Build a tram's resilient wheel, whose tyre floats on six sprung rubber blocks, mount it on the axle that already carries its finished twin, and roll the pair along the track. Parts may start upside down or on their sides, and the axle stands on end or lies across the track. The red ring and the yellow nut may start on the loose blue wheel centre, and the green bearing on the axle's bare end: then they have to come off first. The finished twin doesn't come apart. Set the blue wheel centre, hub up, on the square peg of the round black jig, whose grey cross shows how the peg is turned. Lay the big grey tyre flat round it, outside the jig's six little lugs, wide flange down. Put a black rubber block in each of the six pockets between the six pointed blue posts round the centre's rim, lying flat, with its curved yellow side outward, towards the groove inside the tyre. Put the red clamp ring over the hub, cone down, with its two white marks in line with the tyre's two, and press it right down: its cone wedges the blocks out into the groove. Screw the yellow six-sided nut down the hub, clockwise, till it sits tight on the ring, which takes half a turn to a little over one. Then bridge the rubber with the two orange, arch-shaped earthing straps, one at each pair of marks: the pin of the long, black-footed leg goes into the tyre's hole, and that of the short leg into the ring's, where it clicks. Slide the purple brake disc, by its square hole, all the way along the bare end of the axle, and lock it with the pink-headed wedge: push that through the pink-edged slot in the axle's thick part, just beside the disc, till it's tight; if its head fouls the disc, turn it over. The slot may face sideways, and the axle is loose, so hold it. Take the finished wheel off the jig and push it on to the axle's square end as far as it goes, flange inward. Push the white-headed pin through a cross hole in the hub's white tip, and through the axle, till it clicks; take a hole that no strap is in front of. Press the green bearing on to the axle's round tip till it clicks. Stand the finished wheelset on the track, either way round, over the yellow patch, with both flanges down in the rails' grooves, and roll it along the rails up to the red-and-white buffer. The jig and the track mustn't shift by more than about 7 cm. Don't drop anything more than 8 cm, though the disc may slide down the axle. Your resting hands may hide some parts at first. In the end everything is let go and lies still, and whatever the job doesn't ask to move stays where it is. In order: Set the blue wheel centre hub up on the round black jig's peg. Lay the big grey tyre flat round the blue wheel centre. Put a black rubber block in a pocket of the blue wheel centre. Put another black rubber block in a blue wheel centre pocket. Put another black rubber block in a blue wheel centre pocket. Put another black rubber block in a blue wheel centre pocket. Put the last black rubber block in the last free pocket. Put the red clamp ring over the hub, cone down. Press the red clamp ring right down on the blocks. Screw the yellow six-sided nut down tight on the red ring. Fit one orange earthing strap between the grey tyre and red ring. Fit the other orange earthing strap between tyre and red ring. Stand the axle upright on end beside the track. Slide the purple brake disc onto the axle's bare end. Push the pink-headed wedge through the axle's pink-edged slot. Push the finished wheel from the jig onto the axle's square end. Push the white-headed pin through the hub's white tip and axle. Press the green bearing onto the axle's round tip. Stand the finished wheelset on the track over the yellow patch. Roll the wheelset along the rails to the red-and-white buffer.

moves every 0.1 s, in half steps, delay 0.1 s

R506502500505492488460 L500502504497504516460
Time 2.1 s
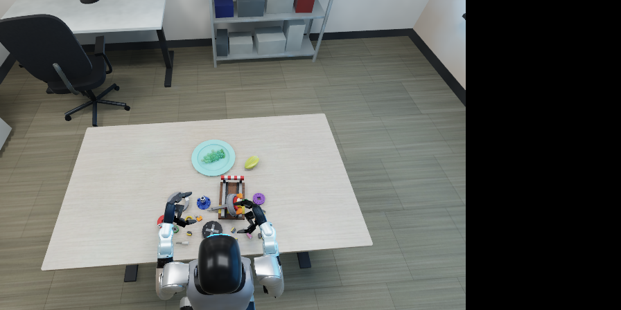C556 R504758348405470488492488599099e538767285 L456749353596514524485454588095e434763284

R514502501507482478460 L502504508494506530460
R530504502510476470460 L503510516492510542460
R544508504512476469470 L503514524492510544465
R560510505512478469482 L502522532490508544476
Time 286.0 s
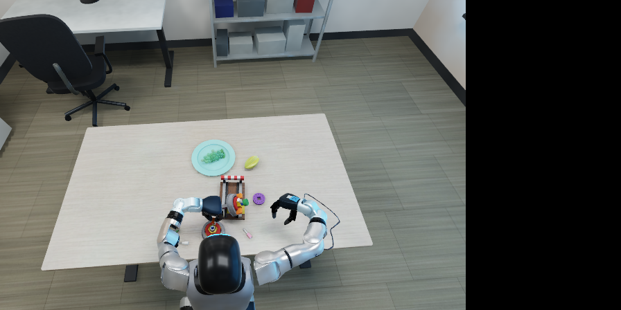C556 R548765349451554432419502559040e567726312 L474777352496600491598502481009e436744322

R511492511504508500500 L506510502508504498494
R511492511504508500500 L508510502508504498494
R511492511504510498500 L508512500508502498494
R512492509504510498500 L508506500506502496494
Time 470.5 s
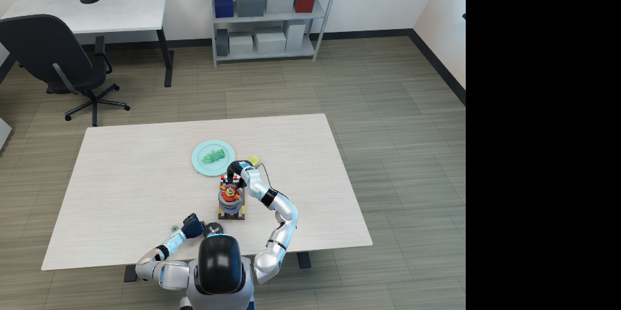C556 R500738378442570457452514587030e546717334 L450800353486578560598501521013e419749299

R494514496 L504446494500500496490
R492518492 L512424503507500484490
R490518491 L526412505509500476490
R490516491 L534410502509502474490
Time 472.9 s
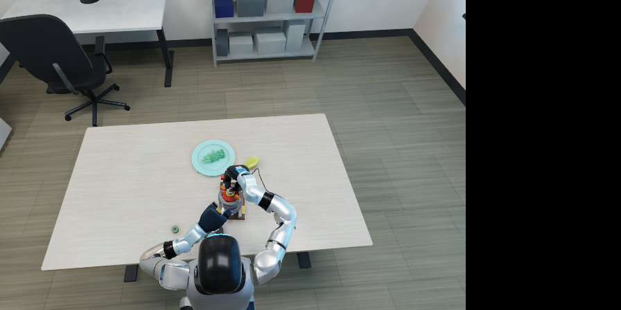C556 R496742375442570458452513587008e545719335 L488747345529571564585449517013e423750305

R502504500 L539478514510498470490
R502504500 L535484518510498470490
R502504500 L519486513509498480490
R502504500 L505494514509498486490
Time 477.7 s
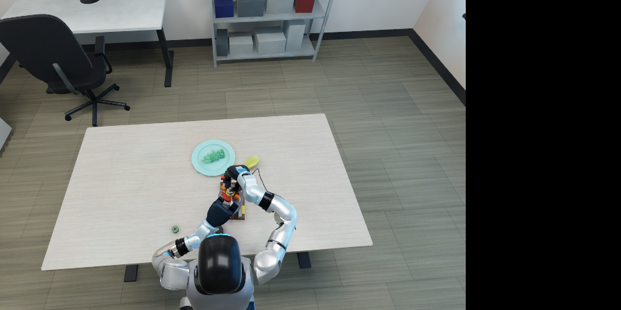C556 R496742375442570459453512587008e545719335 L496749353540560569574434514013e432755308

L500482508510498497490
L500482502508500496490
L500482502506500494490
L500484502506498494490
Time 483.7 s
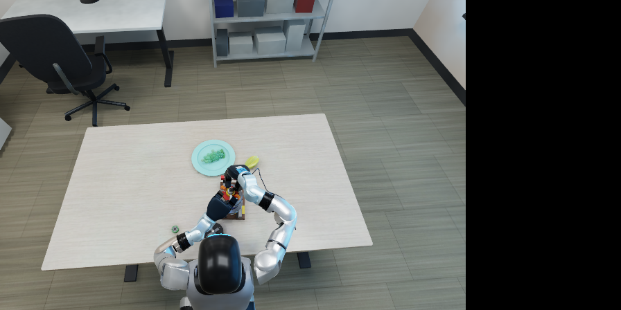C556 R497742376442570459453512587008e545720335 L495750360539559571574434515013e433754311

L500492502502500496517
L502510496496502502513
L502512496496502502510
L502512496494500504508
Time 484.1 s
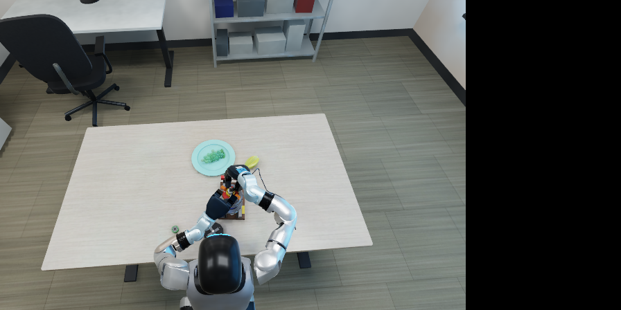C556 R497742375442570459453512587008e545720335 L494747361540555573572432513025e433753312

L502514496494500504507
L502514496494502504506
L504514496496502502505
R498500498498500500536 L499498486496502502505
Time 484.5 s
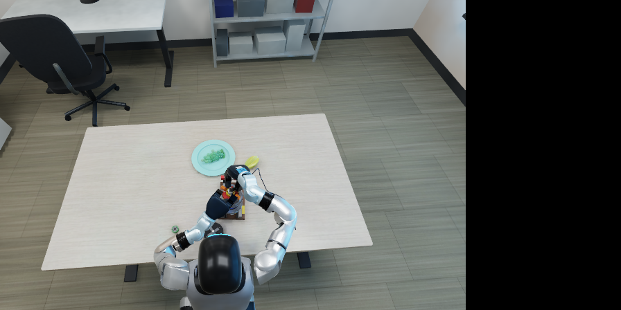C556 R497742375442570459453512587008e545720335 L494746361539556573572432514027e433753312

R498500498498500500536 L491482474494502502505
R507484510502500500527 L482478467482500501523
R517460523506498502518 L478482469468498498523
R525450529508498502513 L463496470456498496519
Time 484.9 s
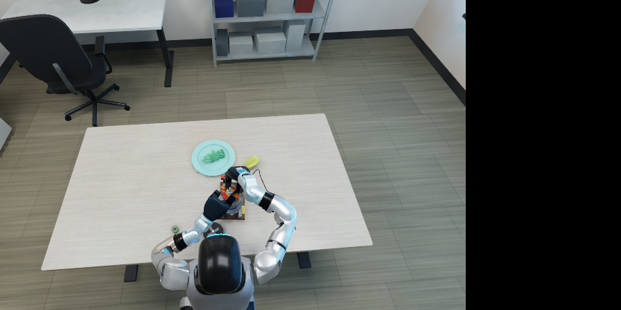C556 R498744375443569455452517586028e545719334 L492742357539558572572432516034e430752311

R528444534510500503509 L449508471450498495513
R523448529508504506540 L435520473450498495509
R519454525505510510540 L431524472452498496507
R513462519505510512540 L445524477462500496506
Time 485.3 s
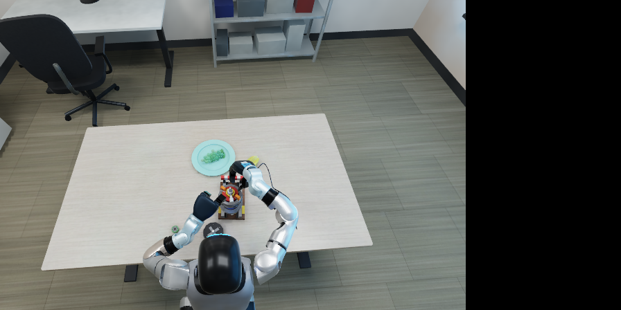C556 R503739378442568455454518587046e546717334 L482741353538573556568437536044e423749306

R509470511503514516533 L445526477466500496506
R510478503501518520525 L439530479466500496505
R510484501501522522517 L431532480466500496505
R506490494501522522511 L433530481468500494505
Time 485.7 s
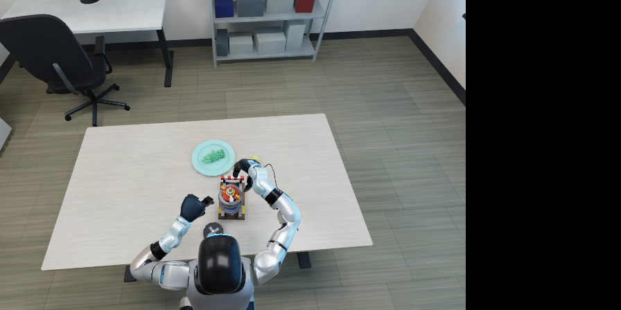C556 R507738379433562459462519591076e548717333 L470745349539582542566444550044e415744297

R504492492501520522508 L429532484468500492505
R507494490501520520506 L425532484468498492505
R502488494505514516505 L444522489476500495505
R500490494505516516500 L444524491476498495505
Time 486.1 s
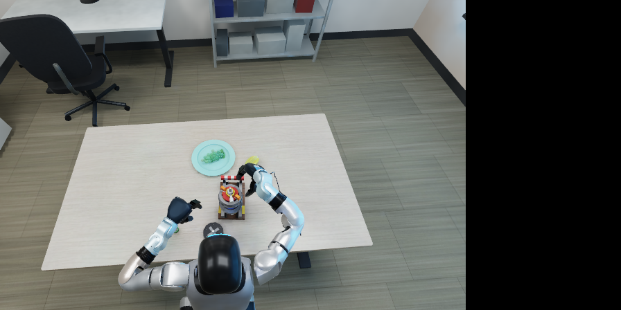C556 R509741377422553465472520594082e552721330 L458749347540587528564451560044e410738288

R500494494503518518500 L436530489472498495505
R500498492501520520500 L423538486466496494505
R500490496505514514500 L442526489474498495505
R496486498505516514500 L440526489474498495505
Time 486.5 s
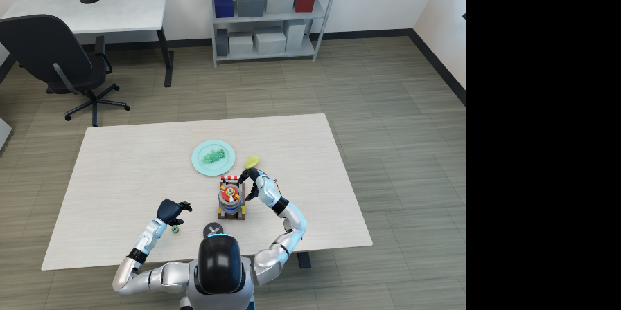C556 R510745374415544472480523595082e554725328 L447753345542589516562459567045e408734284

R494488500503520516500 L433532485470496494505
R492494498501524520500 L421540484464494494505
R476492497503516516500 L421538484462494494505
R466490498505510510500 L427536484462496494505
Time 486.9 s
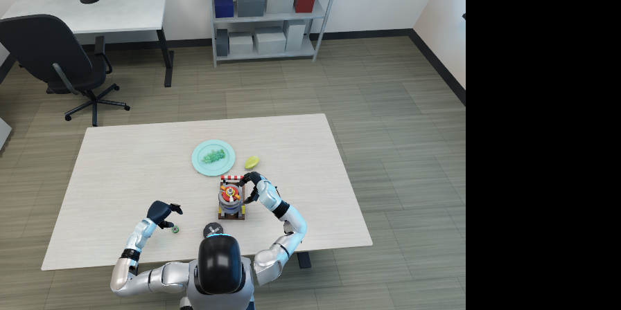C556 R510747372409536480489525596082e555729327 L436758344543590503560469574045e408732283

R466490502508506506500 L435534483466496494505
R480490503508506504500 L455524484476496495505
R492486506510504503500 L463522484476496495505
R496482508510502503500 L467518486474496495505
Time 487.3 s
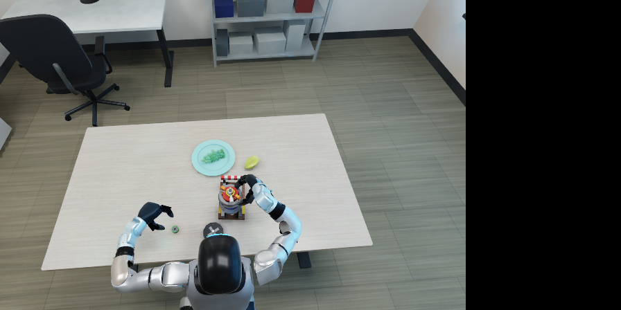C556 R505749371407534483492526596082e552732328 L427762343544589490559480578045e408732286

R496482508508500502500 L466516490476494493505
R498484508508500502500 L471516488478494495505
R498484508508500502500 L475516489480496495505
R498484508508500502500 L481512489484498495505
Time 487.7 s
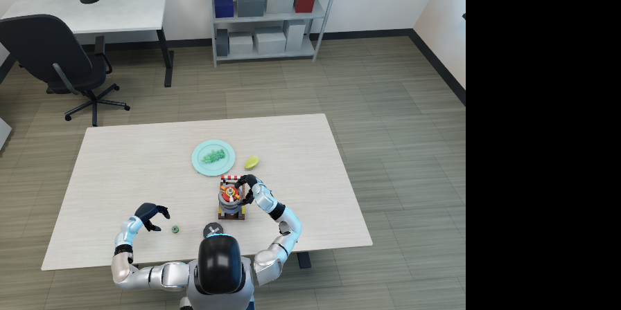C556 R505749371407533483492526596082e552732329 L423764342546586480557488581045e408733289

R498484508508502502500 L481510489480496495505
R498484508508502502500 L481510489474494495505
R498484508508502502500e504486500 L478510491470494494505
R498484508508500502500e504484500 L481510489474494495505
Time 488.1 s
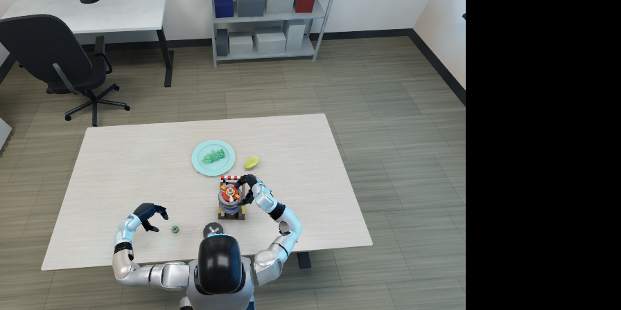C556 R505748371407533484492525596082e552732328 L421765342548583472557496582045e409733292

R498484508508500500500 L485508489484496495505
R498486508508500500500 L491506489492496498505
R498484508508500500500 L494504492496498498505
R498484508508500502500 L494502492496498498505
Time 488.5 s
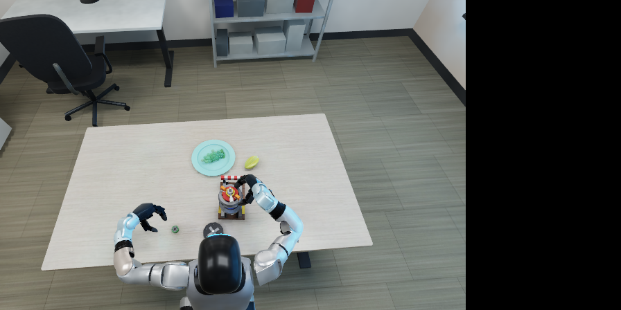C556 R505748371407533483492526596082e553731328 L420766342549580466556501583045e409734294

R498484508508502502500 L492500494496498498505
R500484508508502502500 L492500494496498498505
R500484508508502500500 L492500494498498498505
R500484508508500500500 L494502492498498498505
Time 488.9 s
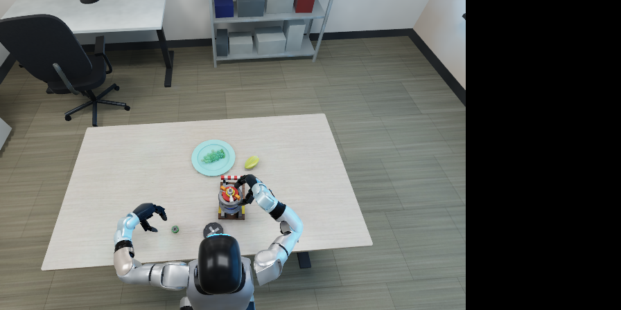C556 R505748371407533483492526596082e553731328 L419766342549580466556501583045e409734294

R498484508508500502500 L494502492498498498505
R498484508508500502500 L494502492
R498484508508502502500 L494500494
R500484508508502500500 L494500494
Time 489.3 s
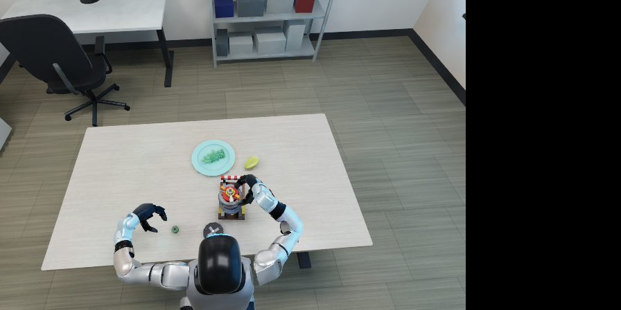C556 R505748371407533483492526596082e553731328 L420766342549580466556501583045e409734294

R500484508508502500500 L492500494
R498484508508500502500 L492500494
R498488506506500502500 L492500494
R500494504504500500500 L494500494
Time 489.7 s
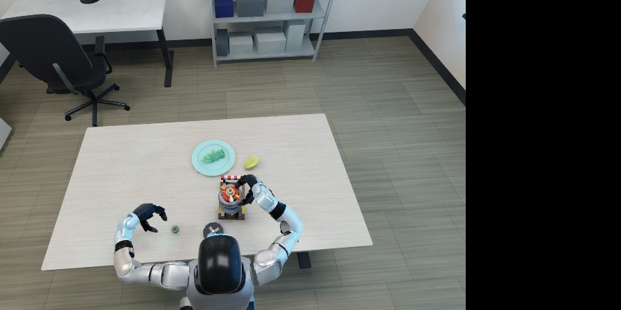C556 R505749371407533483492526596082e553731328 L420766342549580466556501583045e409734294

R500498500500500500500 L494500494
R500496502 L494502494
R500492504 L494502494
R500490506 L494502494
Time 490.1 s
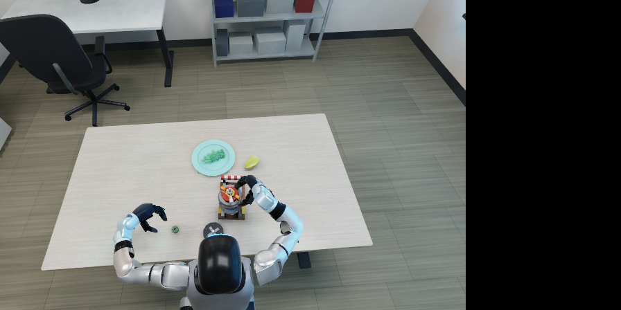C556 R505750370407533483492528596082e553731328 L419766342550580466555501583045e409734294

R500488506506500500500 L494502494
R500488506506500500500 L494502496
R500488506506500502500 L496502496
R498486506508500502500 L496502496
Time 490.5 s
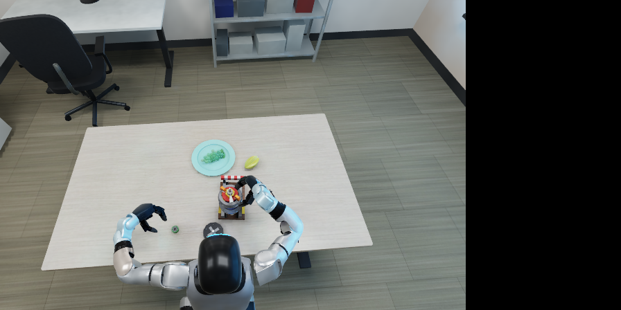C556 R505750370408534482492529595082e553731328 L419766341550580466555501583045e409734294

R498486506508500502500 L496502494
R498486506508500502500 L496502494
R498486506506500502500 L496500496
R498486506506500502500 L496500496
R498486506506500500500 L496502496
R498486506506502500500 L496502496
R494476508508502502500 L496500496
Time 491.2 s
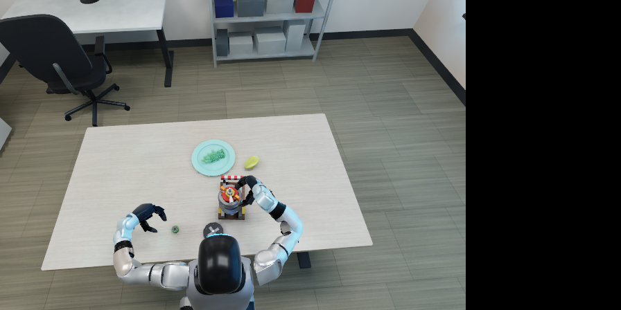C556 R505750370407533482492528596082e553731328 L419766341550580466555501583045e409734294

R490466507510502503500 L498502494
R480466509512500503500 L498502496
R475472511514502503500 L496500496
R479480511514502503500 L496500496
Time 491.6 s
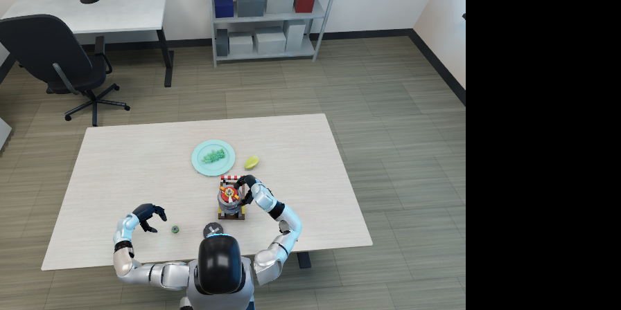C556 R504748370407534483492528596083e551731329 L419766341550580466555501583045e409734294

R485482511514502503500 L496500496
R486484509514502503500 L496500496
R486486509512502503500 L496500496
R486486509512502503500e496492504 L496500496
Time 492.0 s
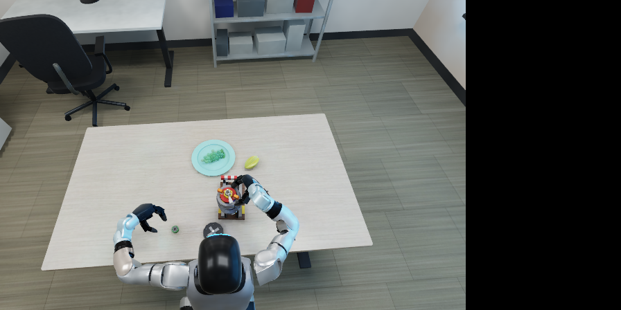C556 R501748370407534484493525596083e549732330 L419766341550580466555501583045e409734294

R485486511514502503500e498490504 L496502496
R486486509512502503500 L496502496
R490486507510500503500
R494484508508500502500
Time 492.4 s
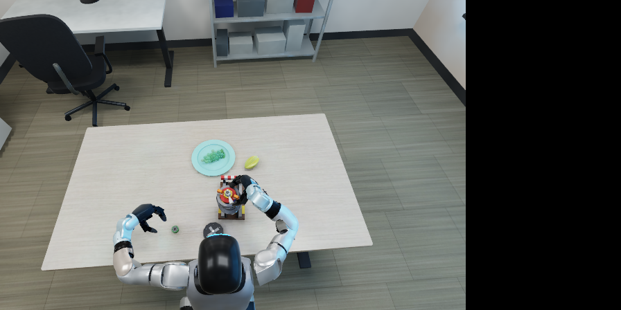C556 R499749371407534486494522597083e549732331 L419766341550579466555501584045e409734294

R496484508508500502500
R498484508508500502500
R496482508508500502500
R496484508508500502500
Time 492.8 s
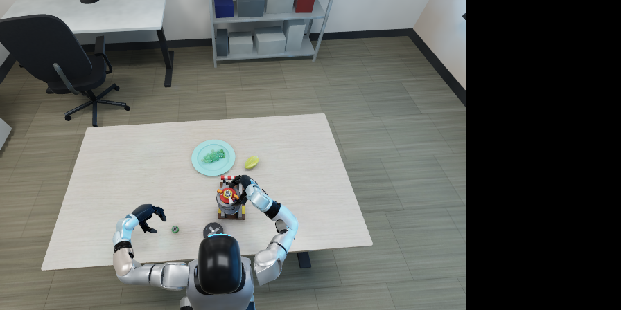C556 R499749371407533486493522597083e549732331 L419766341550579466555501584045e409734294

R498484508508502500500
R498484506508502500500
R498484506508500502500
R496482506508500502500
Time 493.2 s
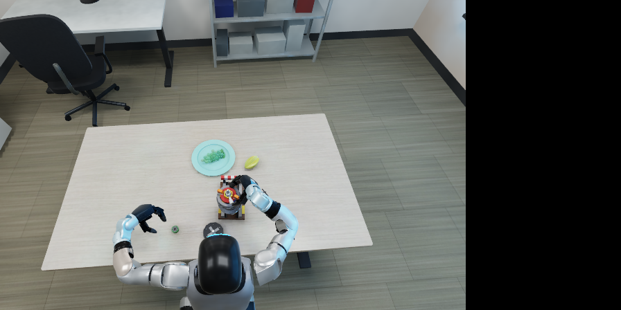C556 R499749371407534487494522597083e549732331 L419766341550579466555501584045e409734294

R494482506508500502500
R496482506508500502500
R496482508508500502500
R496480508508500502500
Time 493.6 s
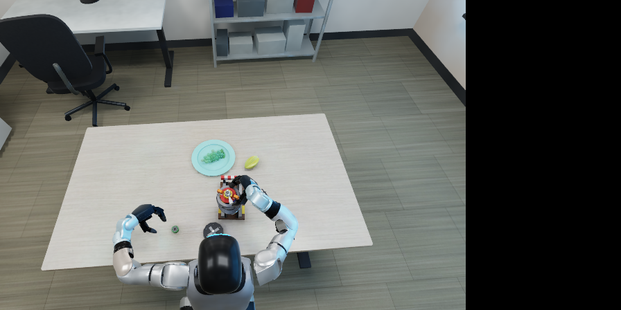C556 R499749371407534486494523597083e549732331 L419766341550579466555502584045e409734294

R496482508508500502500
R496482508508500502500
R498482508508500502500
R498482508508500502500
R499482510508500502500
R501482512508500502500
R503480514510502503500
R503480516510502501500
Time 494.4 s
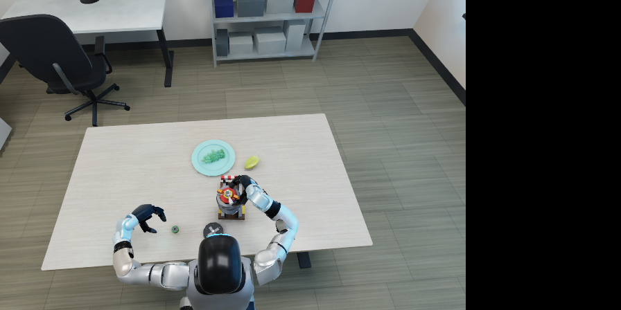C556 R499749371407533485493523597083e549732331 L419766341550579466555502584045e409734294

R505480516510502501500
R507480516510502501500
R505482516510502501500
R503480516510500501500
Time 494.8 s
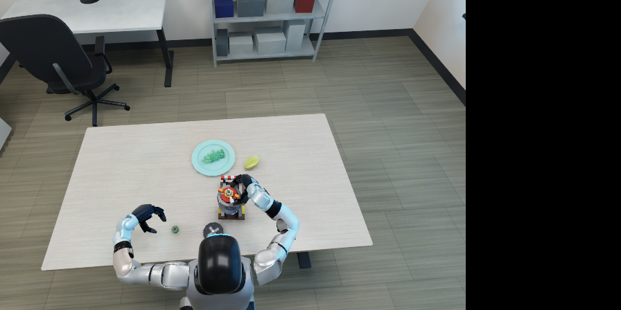C556 R500749371407533486493523597083e550731331 L419766341550579466555502584045e409734294

R503478516510500501500e506480500
R503478514510502501500
R499478510508502502500
R498480508508500502500
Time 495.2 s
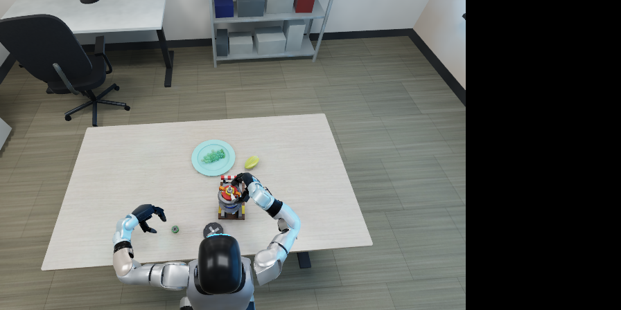C556 R501748373407534486494523597083e550729331 L419766341550579466555502584045e409734294

R497480510508500502500
R497480510508500502500
R497480510508502502500
R497480510510502503500
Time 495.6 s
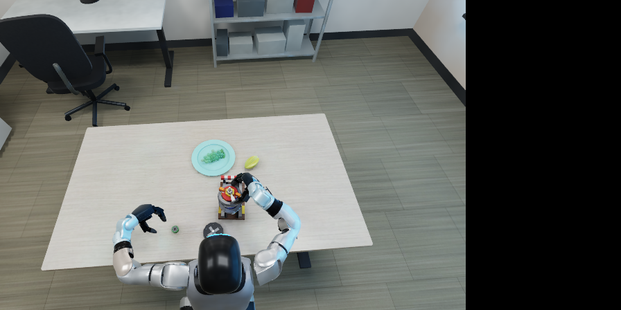C556 R501748373407533485493523597083e550729331 L419766341550579466555502584045e409734294

R497482510510502503500
R498480508510500503500
R498480508508500502500
R498480508508500502500
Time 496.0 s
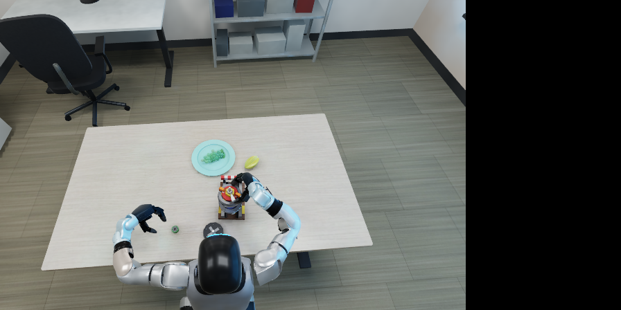C556 R501748373407534486494523597083e550729331 L419766341550579466555502584045e409734294

R498482508508502502500
R497482510510502503500
R497482510510502503500
R498482508508500502500
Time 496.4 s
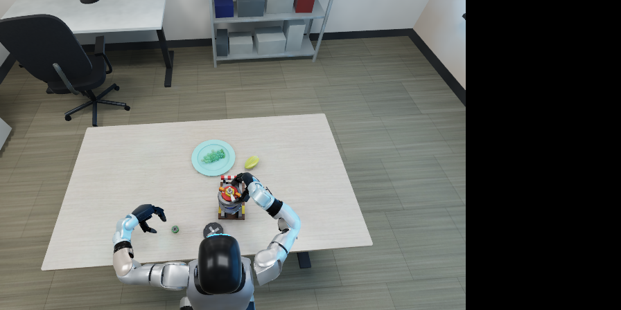C556 R501748373407534486494523597083e550729331 L419766341550579466555502584045e409734294

R498480508508500502500
R492482506508492502500
R488482505510486503500
R488482507512482501500
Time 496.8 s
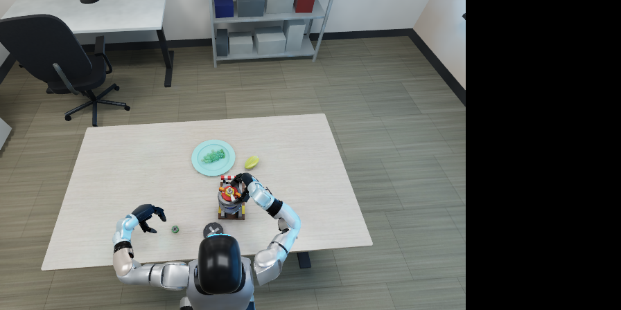C556 R500748372407533482490524597083e550728331 L419766341550579466555502584045e409734294

R488482509512482501500
R489484509512484501496
R489486509510486501500
R489488509510486501500
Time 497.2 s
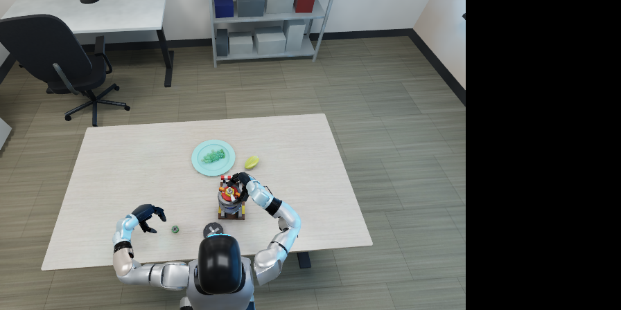C556 R498748372410533472479523595083e550727331 L419766341550579466555502584045e409734294

R491486510512486503500
R491484510512490503500
R493482510512496503500
R497484512510502501500
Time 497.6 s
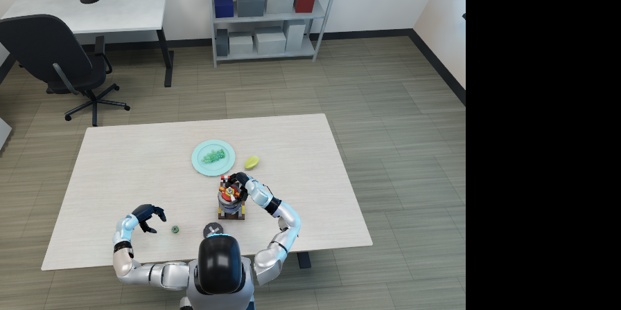C556 R497748372412532466472523593083e550727331 L419766341550579466555502584045e409734294

R497482510510500503500
R497482510510500503500
R497482510510500503500
R497482510510502501500
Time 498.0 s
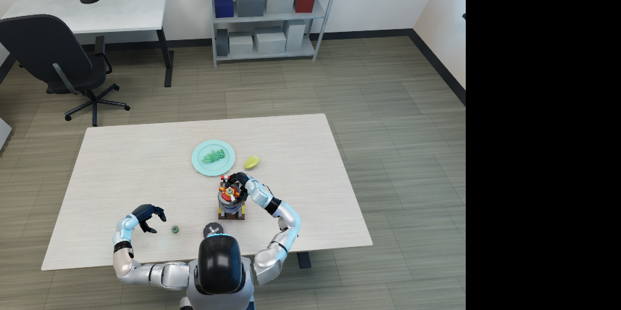C556 R497748372412532465472522593082e550727331 L419766341550579466555502584045e409734294

R499482512510502501500
R499484510508502500500
R498484508508502502500
R498486508508502502500
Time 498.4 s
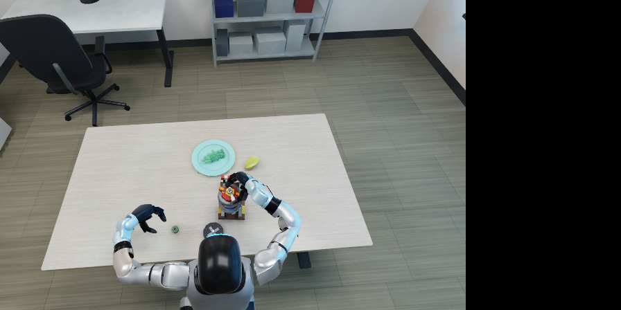C556 R497748372412533466472522594082e550727331 L419766341550579466555502584045e409734294

R498486508508502502500
R498486506506500502500
R498486506
R498486506
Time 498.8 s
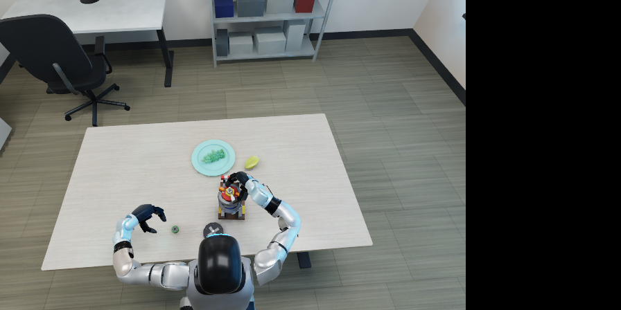C556 R497748372412533467472521594082e550727331 L419766341550579466555502584045e409734294

R498486506506500500500
R498486506506502500500
R500488508506502500500
R498488506506502502500
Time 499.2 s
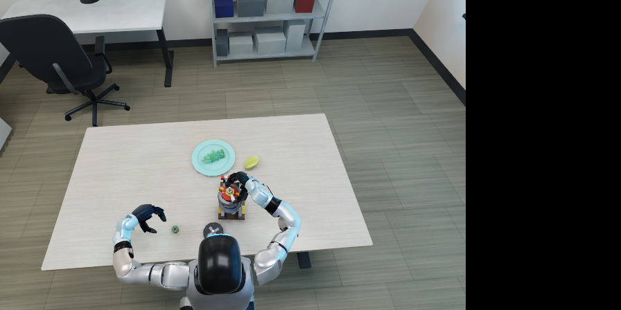C556 R497748372412533466472522594082e550727331 L419766341550579466555502584045e409734294

R498486506508500502500
R498486506508500502500
R496490506506500502495
R496494506506500502495
